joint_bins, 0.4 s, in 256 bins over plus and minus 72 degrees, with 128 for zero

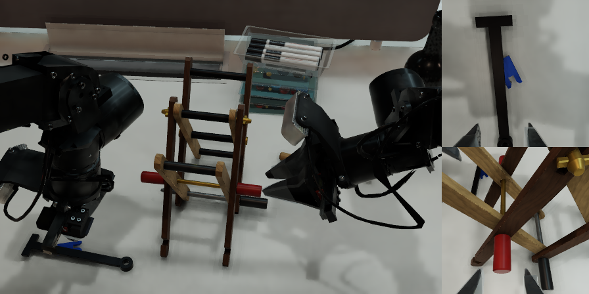R joints 8 122 96 -41 -58 -62, 441 -81 117, 5 87 -49, 99 -10 -7, 31. L joints -25 117 96 -67 -14 -108, 382 171 75, 10 19 -98, 99 -11 8, 32. Camera -28 -56 625, 72 7 -69, 10 -100 0

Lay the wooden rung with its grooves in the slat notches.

128 128 128 128 128 128 92 127 127 126 129 127 128 93
